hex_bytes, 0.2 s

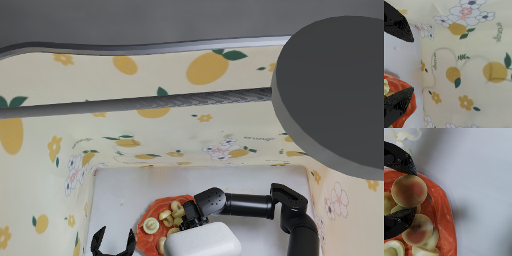R -23 1314 226, 0 100 0, -93 0 -38, 68. L -295 1132 199, 9 27 96, 100 -2 -9, 92. Camera 1375, -2 88 47, 100 2 0

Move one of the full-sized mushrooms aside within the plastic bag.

80480280B7ED81281A1A2800800800800800800000
